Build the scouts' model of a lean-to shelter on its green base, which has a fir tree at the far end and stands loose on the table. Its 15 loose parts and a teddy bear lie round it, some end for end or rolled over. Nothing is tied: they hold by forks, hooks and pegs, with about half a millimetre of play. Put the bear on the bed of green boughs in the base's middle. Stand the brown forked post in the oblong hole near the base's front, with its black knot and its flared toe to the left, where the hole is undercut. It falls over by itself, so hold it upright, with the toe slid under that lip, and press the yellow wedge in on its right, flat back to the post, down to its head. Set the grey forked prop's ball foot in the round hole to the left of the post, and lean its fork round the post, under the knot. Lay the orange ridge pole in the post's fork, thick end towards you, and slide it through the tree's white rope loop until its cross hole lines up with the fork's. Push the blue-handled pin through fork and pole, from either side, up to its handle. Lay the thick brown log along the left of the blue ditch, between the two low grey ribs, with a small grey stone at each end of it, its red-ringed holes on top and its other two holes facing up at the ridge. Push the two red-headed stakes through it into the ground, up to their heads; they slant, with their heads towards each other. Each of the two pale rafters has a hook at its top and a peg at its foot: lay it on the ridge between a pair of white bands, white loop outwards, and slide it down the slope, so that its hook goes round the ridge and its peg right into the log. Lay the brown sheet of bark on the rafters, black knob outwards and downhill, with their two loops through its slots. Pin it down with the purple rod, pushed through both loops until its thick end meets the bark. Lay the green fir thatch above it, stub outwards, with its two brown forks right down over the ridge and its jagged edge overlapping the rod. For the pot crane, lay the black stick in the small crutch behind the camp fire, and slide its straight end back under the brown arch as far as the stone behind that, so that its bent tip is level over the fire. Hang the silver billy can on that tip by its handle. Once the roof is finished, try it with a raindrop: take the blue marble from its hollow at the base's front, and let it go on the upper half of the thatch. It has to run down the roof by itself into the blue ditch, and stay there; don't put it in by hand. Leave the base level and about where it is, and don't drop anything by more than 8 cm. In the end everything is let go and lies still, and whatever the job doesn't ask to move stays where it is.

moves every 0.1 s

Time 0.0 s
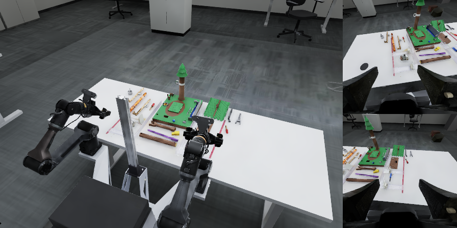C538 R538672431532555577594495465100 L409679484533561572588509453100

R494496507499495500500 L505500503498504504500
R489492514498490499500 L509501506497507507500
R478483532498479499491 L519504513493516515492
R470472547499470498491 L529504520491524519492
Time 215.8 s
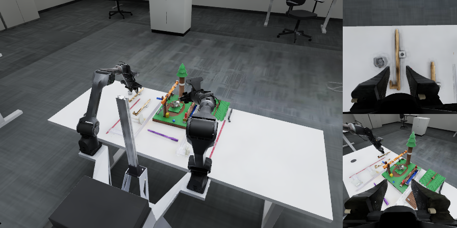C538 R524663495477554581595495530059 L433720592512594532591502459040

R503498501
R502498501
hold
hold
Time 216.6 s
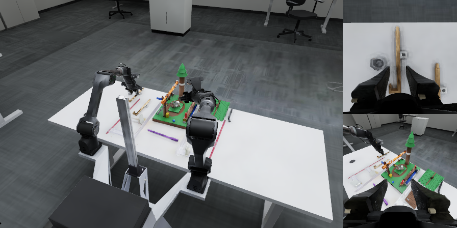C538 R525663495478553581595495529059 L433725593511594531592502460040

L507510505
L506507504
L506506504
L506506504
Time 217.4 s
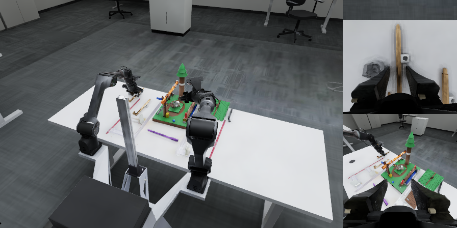C538 R525662495478553582595495529059 L433730595511594531592502460035

L505500501501501500479
L504499501501501500489
L504499500
L504499500
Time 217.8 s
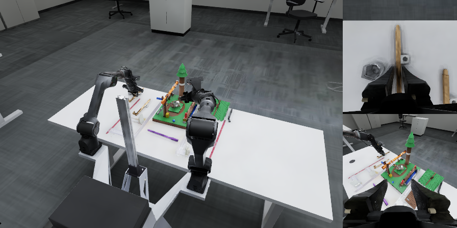C538 R525662495478553582595495529059 L434731595512594532592502460019

L504499499
L503499499500500500481
L502499500500500500481
L501499500500500500490
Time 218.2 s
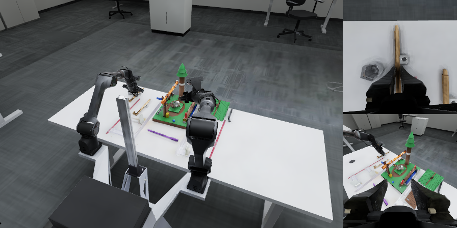C538 R525662495478553582595495529059 L434731595511594532591503460011

L501499500500500499490
L501499500500500499490
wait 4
R508505502499502495500 L500487499
R516509505499503490500 L499476498
R535512511498507479500 L513464489499502496490
R549515517498509470500 L527456480498504492490
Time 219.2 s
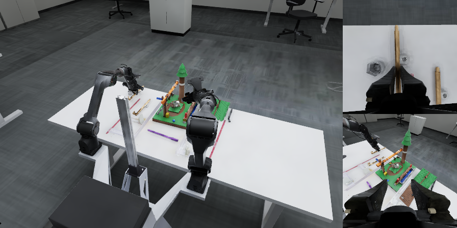C538 R531664496488557582595482526059 L436724594514594532591501459011

R560509522500510462495 L543452465497506487490
R563502525502509459495 L555453451495508483490
R558490528506506457494 L559454441494509481490
R552482529508503456500 L557453438495510480490
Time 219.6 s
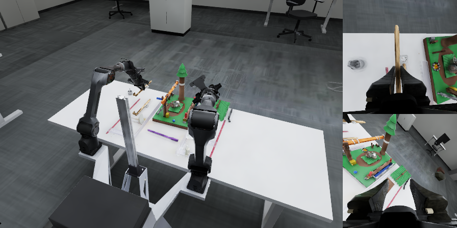C538 R549664504520553583579442518053 L453707581533590528586483452011

R540473532511499457495 L554452436495510479490
R531467534512496457500 L552452434495510479490
R515464536514491458495 L551454433495510478490
R502463536515487459500 L551456432494509477490
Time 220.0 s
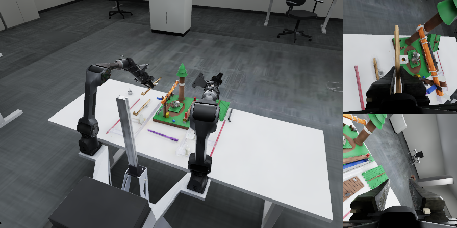C538 R558655515534528590542410513047 L470691560556581520575462445011

R485465536515481462495 L553459431494510475490
R474468534515477464500 L554460431493509474490
R460477530514473468500 L553460432493508473490
R451484526512470470500 L552459434492507472490
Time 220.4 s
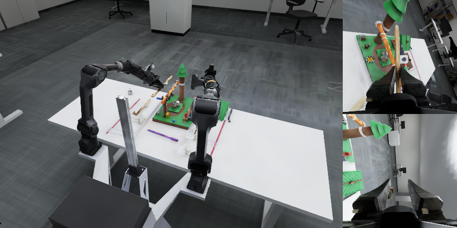C538 R550646525516503599500400503043 L488678537578562508555439443011

R439496519510466473494 L546461441491505473490
R432505512507463474494 L539465447491503475490
R429517502504461477494 L527473461493501481490
R430525495501460479500 L519479471494500486490
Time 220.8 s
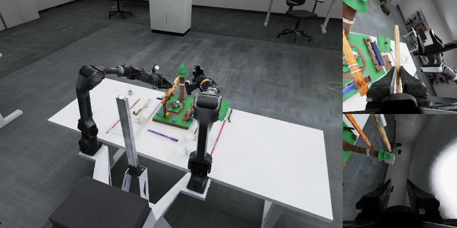C538 R530647529476497597472404490036 L501668521591541501535423447011

R442529488499464483500 L509488485497499492490
R454530484497469487500 L503494493498499496490
R469525485496477491500 L500498497
R480520488496483494500 L499499498
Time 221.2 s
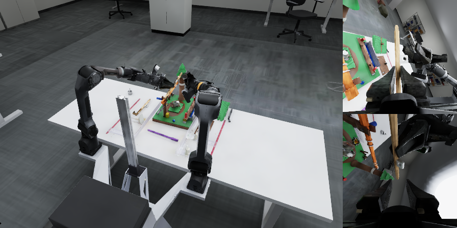C538 R516655525447505584462410481035 L502665519593537501533420449011

R489513493497490498500 L499499498
R494507496498495500500 L500499498
R497504498498498502500 L500499498
R498502499
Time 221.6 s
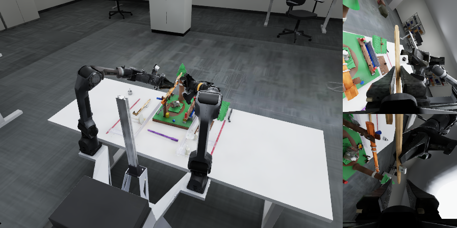C538 R515657524442507581461410480035 L502665519593537502532420450011

R498502499
R498502499
R498502499
R499502500
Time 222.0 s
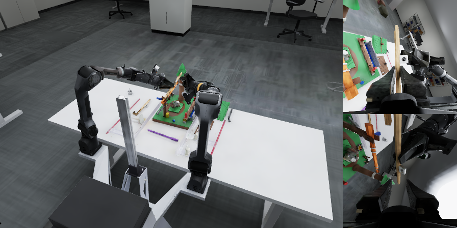C538 R515657524442507581462409481035 L502665519593537502532420450011

R499502500
hold
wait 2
R495501507
R491501512500499501500
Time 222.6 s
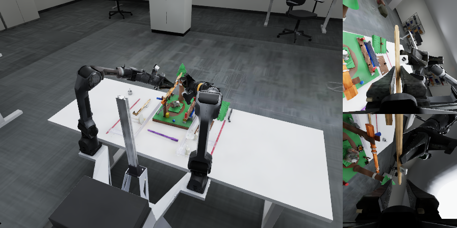C538 R514658524441507581463409481035 L502665519593536501532420450011

R489500515
R489499515
R492499514
R494499513501501500500
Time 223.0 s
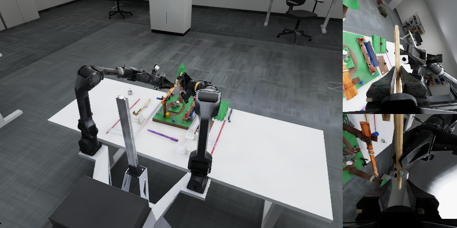C538 R511659528440507579464409480035 L502665519593536501532420450011

R496499512
R496499511
R497498509
R497498508
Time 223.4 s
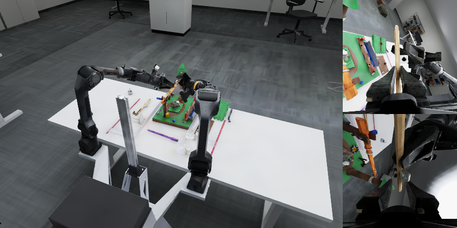C538 R510659531439506579464409480035 L502665519593536501532420450011

R497498508
R498498507500502500485
R499498505500502500485
R500498504500502500492
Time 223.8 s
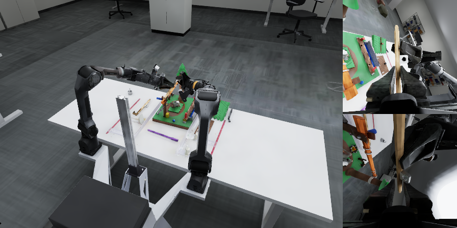C538 R509659532440506579464409480021 L502665519593536501532420450011

R500498504
R500498504
R500498503
R500499502501501500480
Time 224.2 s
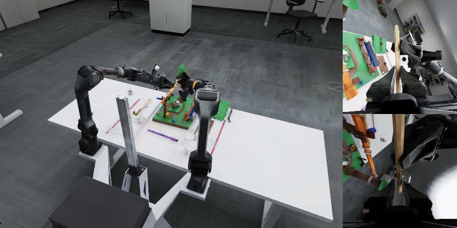C538 R509659532440506580464409480016 L502665519593536501532420450011

R500499501501501500480
R500500501500500500490
R500500501500500500490
R501500501500500500490
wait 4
L500500499500501500518
L500501499500501500518
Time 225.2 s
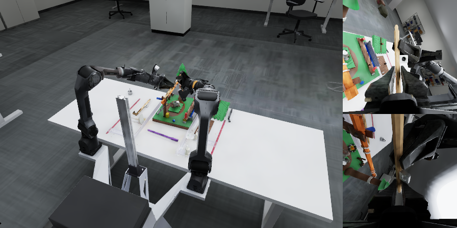C538 R509659533440506580464409480011 L502665519593536501532420449020

L490498500500501500514
L479495502
L467493502503500502500
L459493504507499504500
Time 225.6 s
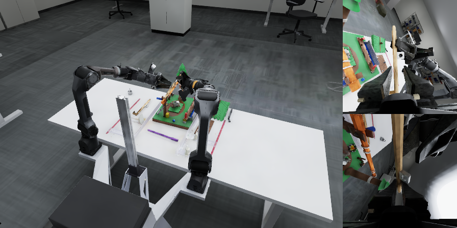C538 R509659533440506580464409480011 L496662518593536500531420448028

L458499504517499508509
L460505504525499511509
R507489499500506502490 L460509505533500515513
R516478498499511505490 L458511508538499517509
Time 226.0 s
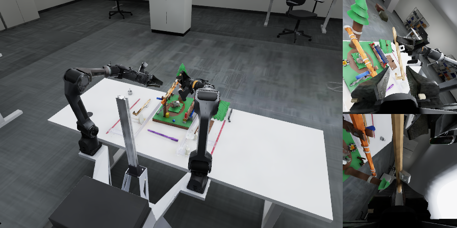C538 R510658533442506581464409481011 L484662517590543509536440429042

R529466501498521514490 L456511511540499519512
R539458504498528521490 L455510512540500520508
R546469511496532528490 L460508512535500518510
R548482515494533532490 L465507511531499516506
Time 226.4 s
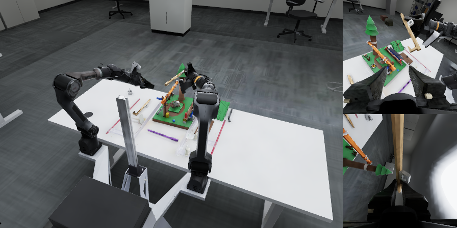C538 R522646535469498595481402492011 L471664518582551526541480411056

R545508520490531535490 L472505510523499512505
R542526522487530536490 L478504510517498510500
R536547523483528535490 L485503510510498506500
R531564524479526534490 L490503509506497504500
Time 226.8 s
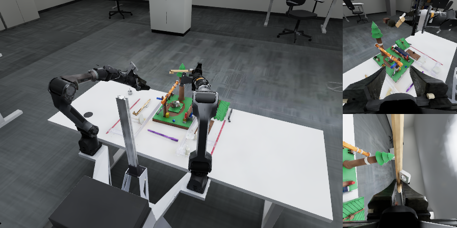C538 R535654543502507600520402507011 L466664519578553533540498409059

R520577525474523532490 L493503508503497503500
R511581526472520531490 L494503508502497502500
R497582529469514529490 L495503508502497502500
R487582531467510527490 L495502508502497501500
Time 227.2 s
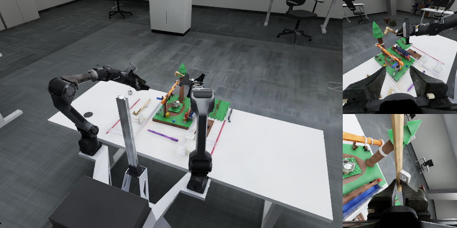C538 R538682552515542589555422528011 L465664520577553535541500409059

R480574525469506523490 L496502506
R477566518472504520490 L497502504
R478547511482502512490 L499501502
R481532508491501506490
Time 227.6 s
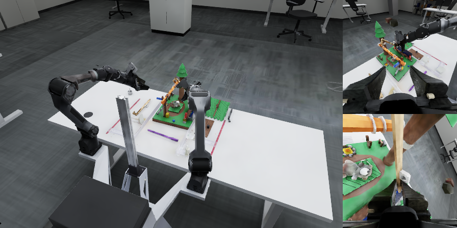C538 R531703558508569572571445544011 L464665521576553537543501410059

R487516506498500502490
R493506505
R497500504
R501496504
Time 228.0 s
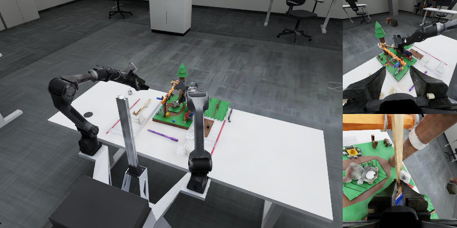C538 R527708558506571570572448546011 L464665521576553537543501410059

R501495503
R501495503
R501495503
R501495503
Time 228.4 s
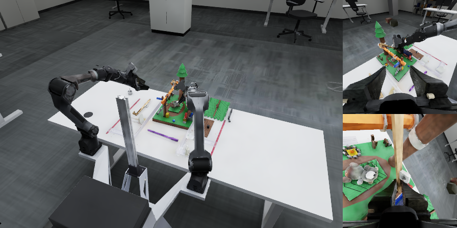C538 R527708558506570571572447546011 L464665521576553537543501410059

R501495503
R501496503
R501497502
R500498501
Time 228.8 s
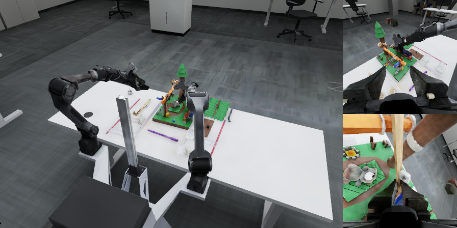C538 R527707559507569572571446545011 L464665521576553537543501410059

hold
hold
hold
R499502500
R498505500499501501490
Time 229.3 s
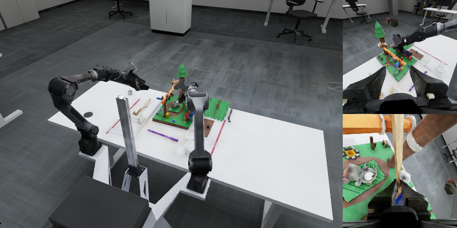C538 R527707559507569572571446545011 L464665521576553537543501410059

R498504500
R498504500
R499503500
R499503499
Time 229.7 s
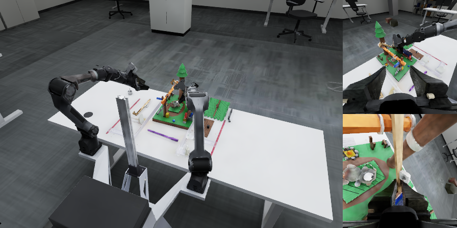C538 R527707560507569572572446545011 L464665521576553537543501410059

R497505500
R495507500
R497508500
R500508500
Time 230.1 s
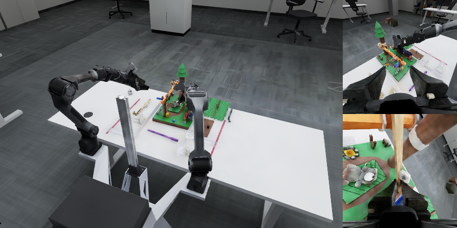C538 R527709559507570571572447545011 L464665521576553537543501410059

R502507500
R504507499
R505509497
R507510496
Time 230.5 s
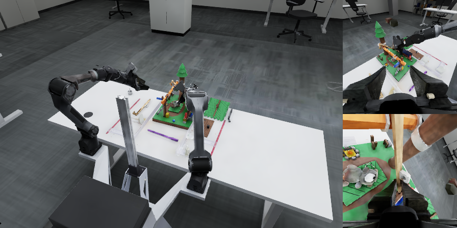C538 R526709560506569572571446545011 L464665521576553537543501410059

R507509496
R507507497
R506506498
R505506498
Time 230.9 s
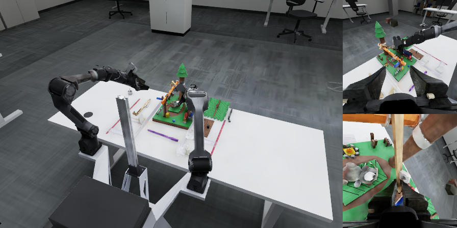C538 R527710560506569572571446545011 L464665521576553537543501410059

R505505498
R505505498
R504504498
R503503498
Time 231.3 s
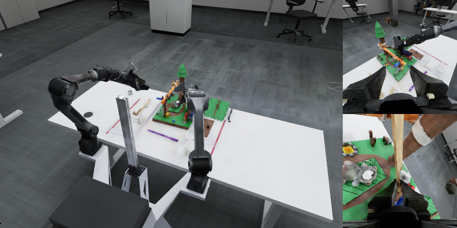C538 R528711559507569572572447545011 L464665521576553537543501410059

R502502499
hold
hold
hold
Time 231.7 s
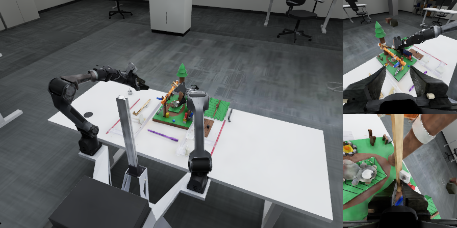C538 R528711559507570571572447545011 L464665521576553537543501410059

hold
R501502499
R503503499
R504505498
R505505498
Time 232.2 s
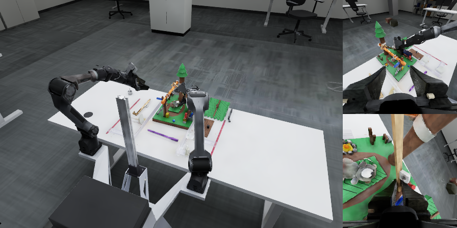C538 R529712559507569572571447545011 L464665521576553537543501410059

R504504499
R503503499
R501502500
R501502500
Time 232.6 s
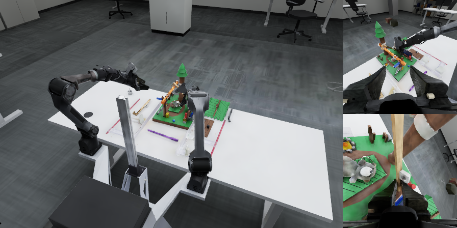C538 R529713559506569572571446545011 L464665521576553537543501410059

R501501500
R501502499
R501501500
R501501500
R501501500
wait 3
R500499500 L501507504495499503500
R499497500501500500490 L503515509491498505500
R499498500501500500518 L503530520482494510495
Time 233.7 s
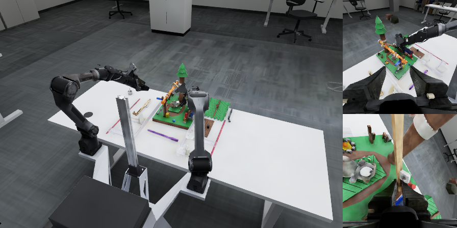C538 R529713559507569572571446545013 L464669524573558536545498411059

R499498500500500500518 L502542528476491514495
R498491493500499500514 L496554535472485519492
R496484486 L490561538472482522494
R497469473500499500500 L483563540475478524492
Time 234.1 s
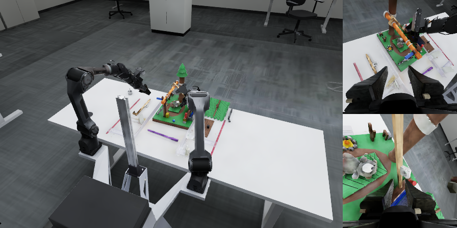C538 R530712555507571571572448545028 L462687535552581525561484423049

R499455464501501502500 L478564541478475525495
R504444453501504508508 L472561542482473525493
R508441446500507513508 L467558543486472525495
R506442439500507517510 L467548538491474521495
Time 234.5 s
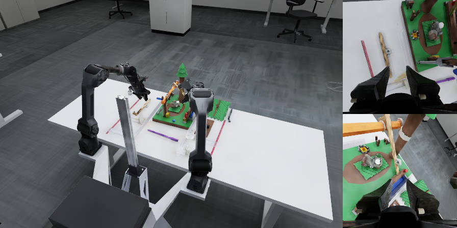C538 R533695540505570571580455539037 L453708548520596517584492447040

R501445436500506519506 L468540534495477518500
R493448433502504521510 L482530521498486511500
R487450431504502521507 L494523512500494506500
R482454432507500522510 L503513505
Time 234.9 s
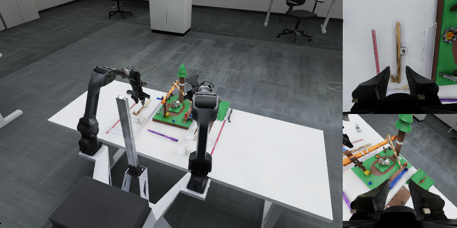C538 R534678519495568573592474530049 L447719554505599514592501461039

R478456432508499522507 L507506504
R476462441510498519508 L506501504
R475467449510497517505 L505498504
R479476462509496512505 L504497504
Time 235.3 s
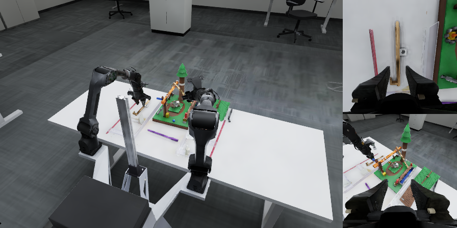C538 R529666500483558580596492526058 L448721554505599515592502461039

R482482472507496509500 L503496503
R487488484505496504500 L503496503
R490493491503497502500 L503496503
R492496495502497500500 L503496503
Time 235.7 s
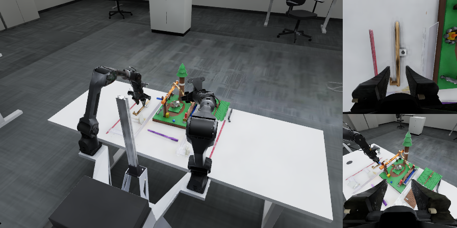C538 R527663495480554582596496526060 L449721554504599515592502461039

R492497496501497500500 L502497503
R492496497501496500500 L501498502
R492496497501496500500
R493497498501497500500
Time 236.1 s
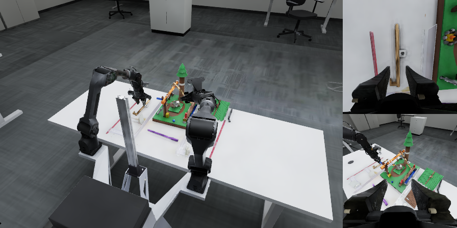C538 R526663495479554582596496527060 L449721555505599516592502461039

R496497499
R497498499
R498499500
hold
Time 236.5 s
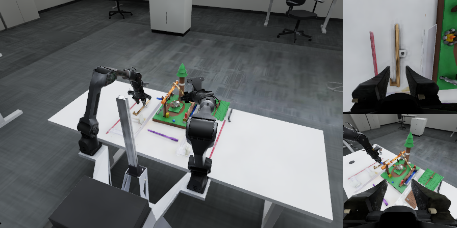C538 R526662495478553582596496528060 L449721555505599516592502461039

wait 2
L501507501
L501514503
L502518503
L501519502
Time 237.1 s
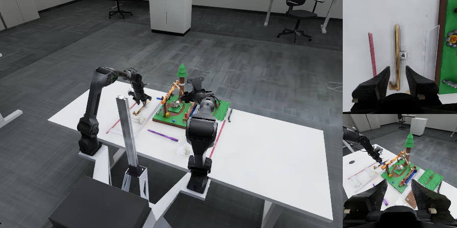C538 R526662495478553582596496528060 L450724556505598517592502461039

L501517501
L500514500
L500513500
L500513499
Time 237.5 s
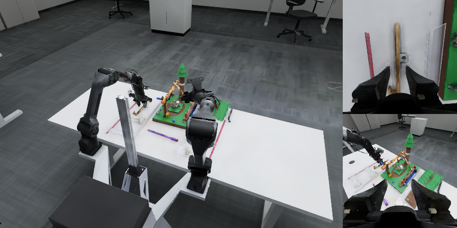C538 R526662495478553582596496528060 L450727557505598517592502461039

L500511499
L500510498
L500510498
L500508498499501500480
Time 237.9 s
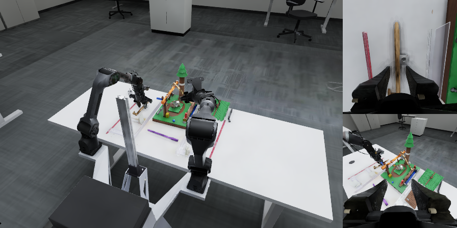C538 R526662495478553582596496528060 L450729557505598518592502461034

L499507498499501500480
L499505497499501500490
L499505496
L498506496
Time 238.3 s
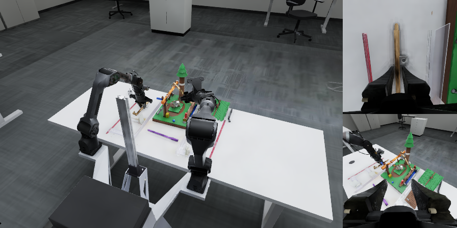C538 R526662495478553582596496528060 L450729558506598518592502460019

L498506496
L498505496498500500481
L499503497498500500481
L500502498499500500490
